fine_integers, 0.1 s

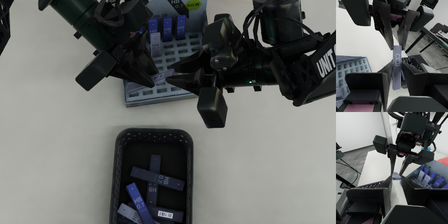R 334 -37 190, 14 91 -38, 96 -22 -18, 20. L 342 3 166, -53 -70 -49, -85 38 37, 18. Camera -13 -13 838, 40 -2 -92, -2 -100 1
33441,-3723,18965,-17140,-12132,-9730,2023,34175,331,16567,13225,-16247,2919,1824

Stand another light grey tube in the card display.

33447,-3708,18817,-17117,-12130,-9753,0,34182,353,16538,13225,-16252,2916,3127
